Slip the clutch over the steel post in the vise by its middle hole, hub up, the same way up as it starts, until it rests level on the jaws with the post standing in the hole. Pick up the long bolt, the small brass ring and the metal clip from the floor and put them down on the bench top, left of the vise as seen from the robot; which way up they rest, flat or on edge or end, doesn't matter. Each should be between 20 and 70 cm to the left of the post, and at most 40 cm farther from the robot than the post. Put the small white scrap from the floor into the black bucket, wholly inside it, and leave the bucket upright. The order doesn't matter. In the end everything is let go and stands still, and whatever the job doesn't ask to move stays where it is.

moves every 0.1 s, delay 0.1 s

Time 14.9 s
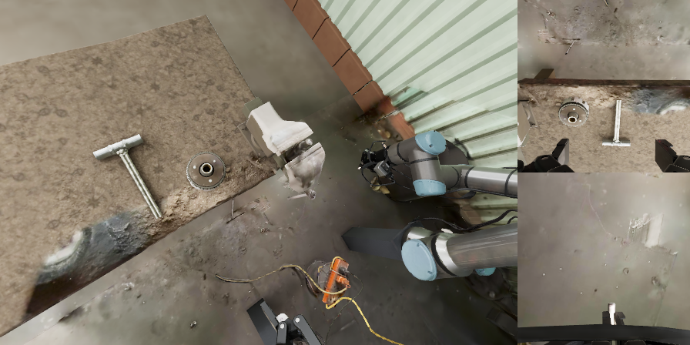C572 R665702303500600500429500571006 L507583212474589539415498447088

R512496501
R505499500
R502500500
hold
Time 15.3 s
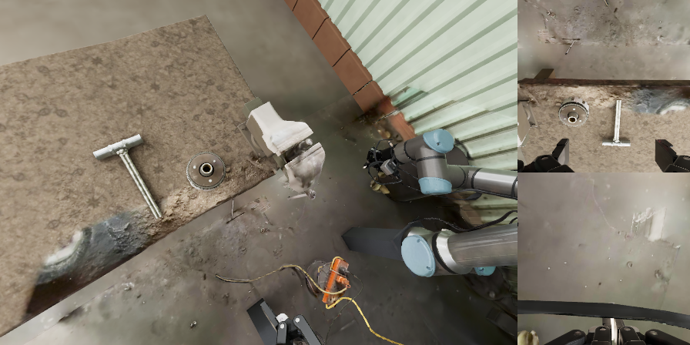C572 R668701303500600500430500571006 L507583212474589539415498447088

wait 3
R503500503
R515498513
R534496527500501501493
R559493542
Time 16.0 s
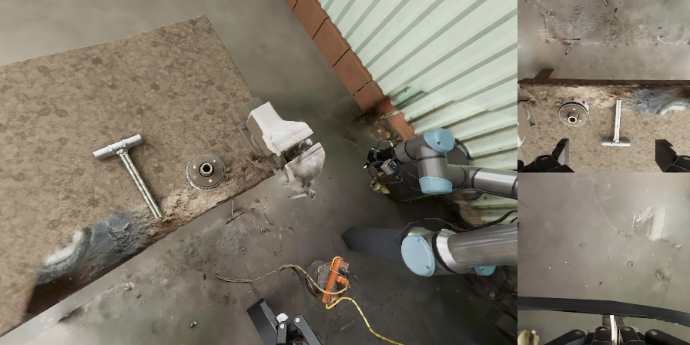C572 R670701305500600499430501571006 L507583212474589539415498447088

R586491553500502501493
R614488558
R596490546
R615488542500502500493
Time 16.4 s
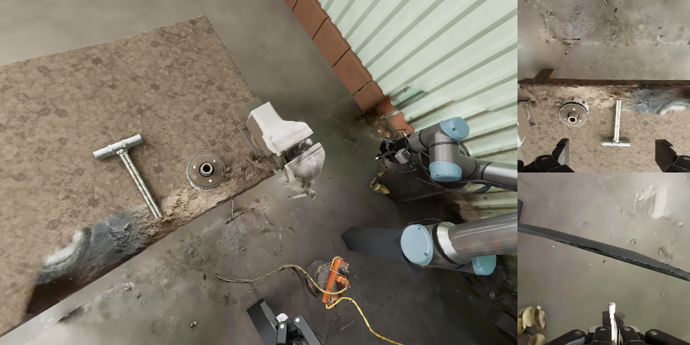C572 R690699317500600499431500572006 L507583212474589539415498447088

R633486534500503500493
R609488524
R629485516
R641484503500502500493
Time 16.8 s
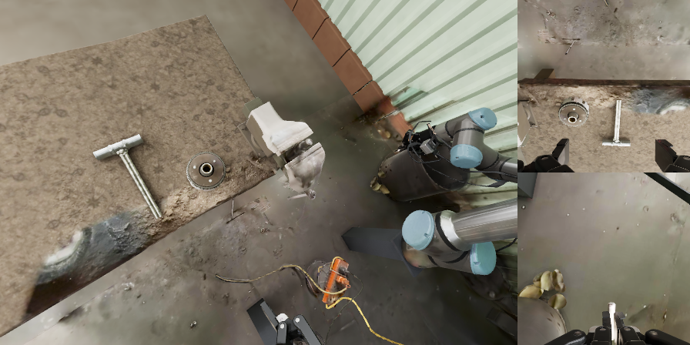C572 R718696325500600499432500573006 L507583212474589539415498447088

R614487499
R625485489501502500493
R625485479
R598488480
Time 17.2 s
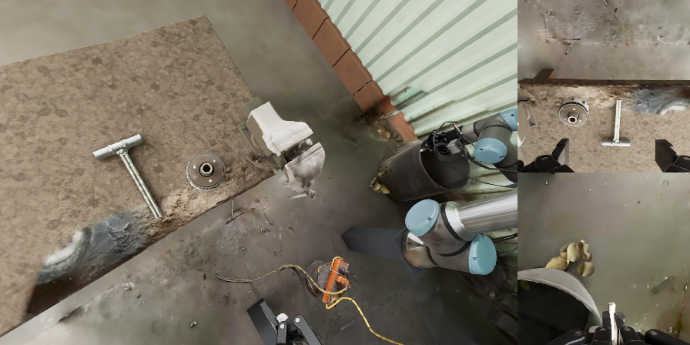C572 R748693325500600499433500574006 L507583212474589539415498447088

R596488474500502500493
R584489473
R568491476
R548493482
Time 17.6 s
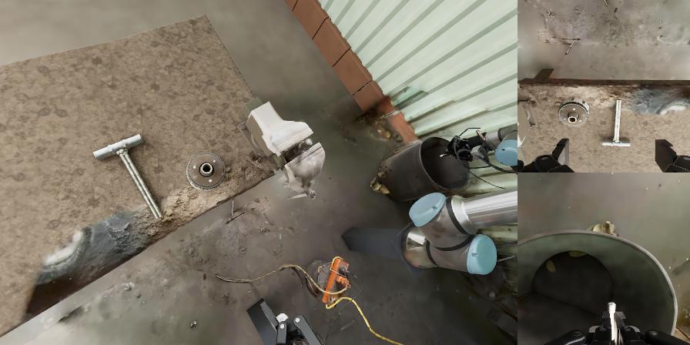C572 R770690319500600500434500575006 L507583212474589539415498447088

R529496488
R516498493
R508499497
R504499499
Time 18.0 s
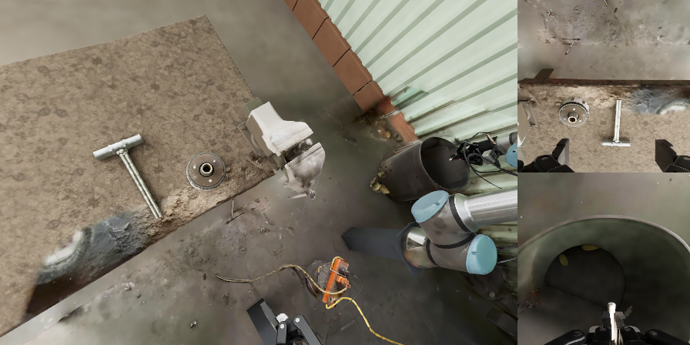C572 R777689316500600499434500575006 L507583212474589539415498447088

R502500499
R501500500
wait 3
R501505501
R504519503499500502493
R507541505496500504493
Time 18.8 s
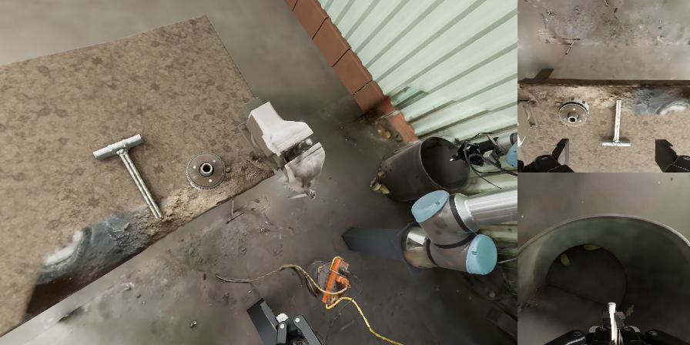C572 R778689316499600499434500575006 L507583212474589539415498447088

R509567506494499507493
R509594505491499509493
R505618503489499511493
R498636498488498513493
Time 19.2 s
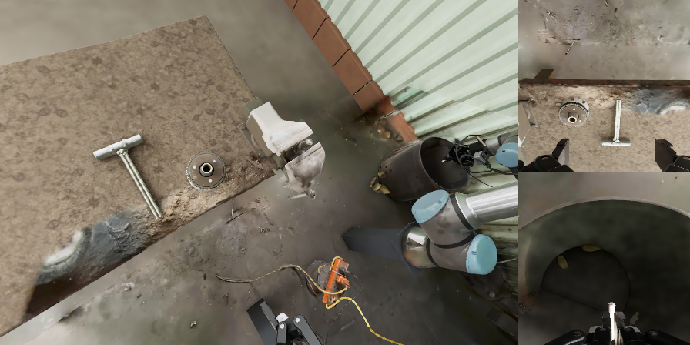C572 R780707317493600494434500575006 L507583212474589539415498447088

R496610497491498510493
R489616492491498510493
R482616487491498510493
R477618482490498510493
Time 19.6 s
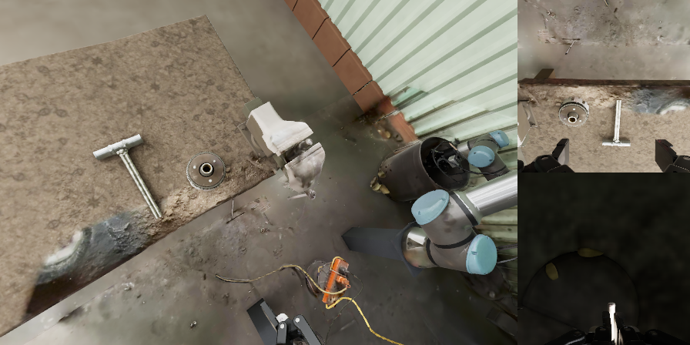C572 R779735316485598485433501574006 L507583212474589539415498447088

R474610480491499509493
R477587483493499507493
R483559487495499505493
R489535492497500503493
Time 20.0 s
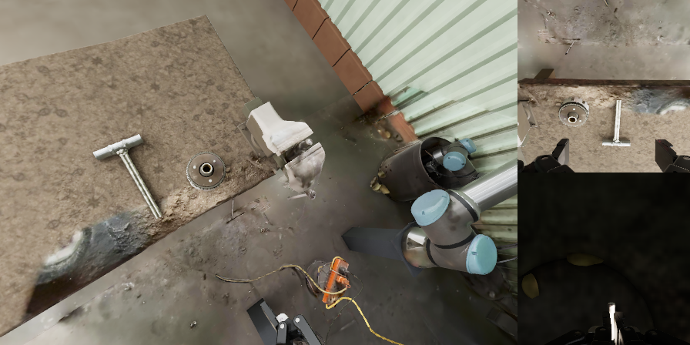C572 R774760312478595478432501573006 L507583212474589539415498447088

R493518496
R496508498
R498504500
R498502500
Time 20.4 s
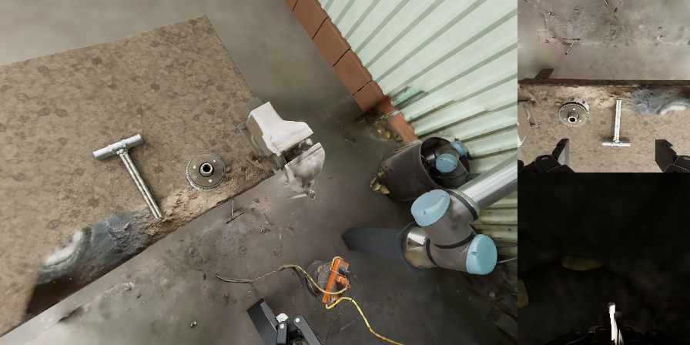C572 R773764311477594477432501574006 L507583212474589539415498447088

hold
hold
hold
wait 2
R500499500500500500540
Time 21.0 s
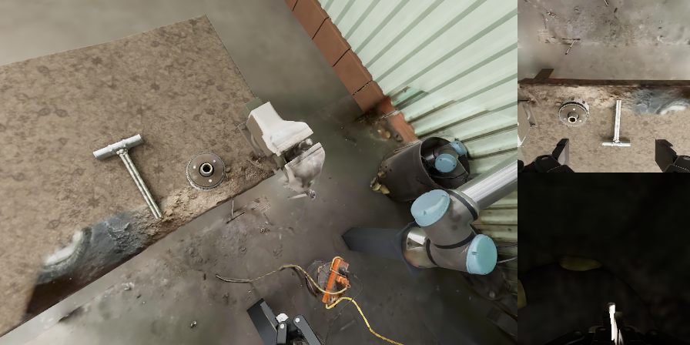C572 R772765311477594477432501574006 L507583212474589539415498447088

R500499500500500500540
R500499500500500500540
R500499500500500500540
R501499500500500500540
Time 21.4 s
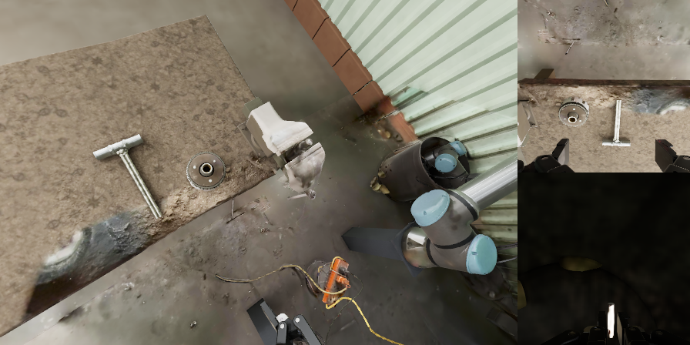C572 R772765311476594477432501574029 L507583212474589539415498447088

R501499500500500500531
R501499500500500500516
R501499500500500500513
R501500500500500500508
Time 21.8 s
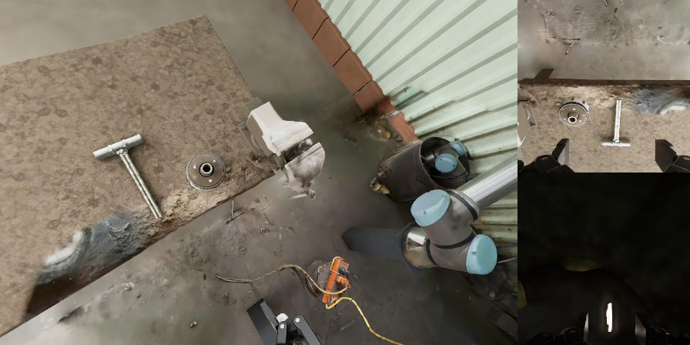C572 R772764311476594477432501574058 L507583212474589539415498447088

hold
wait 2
R502494502
R507478506502500498500
R514454511504500496500
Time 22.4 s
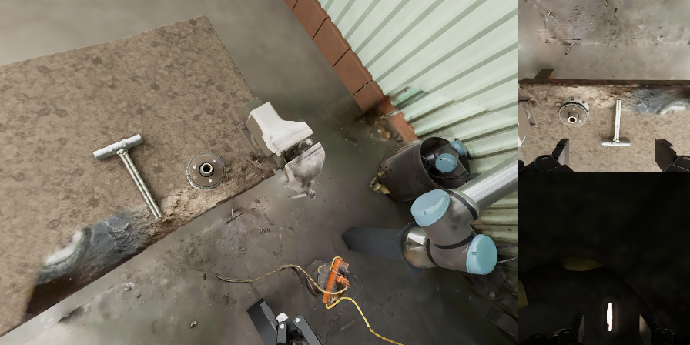C572 R773764311477594477432501574060 L507583212474589539415498447088

R520426516506500494500
R523400519508500492500
R523378519510500490500
R516400514508500492500
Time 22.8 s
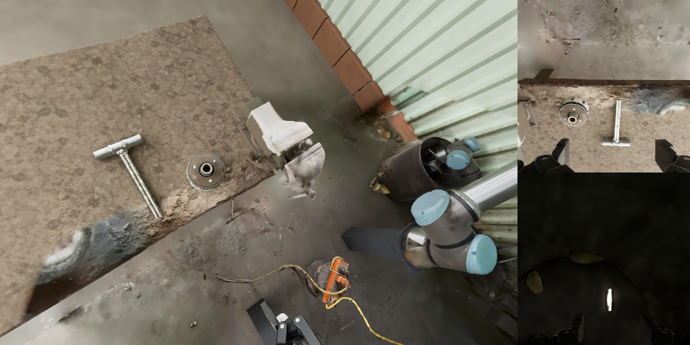C572 R777749314481596481432501574060 L507583212474589539415498447088

R512391510509500491500
R506386506509500491500
R500378502510500490500
R495377498511500490500
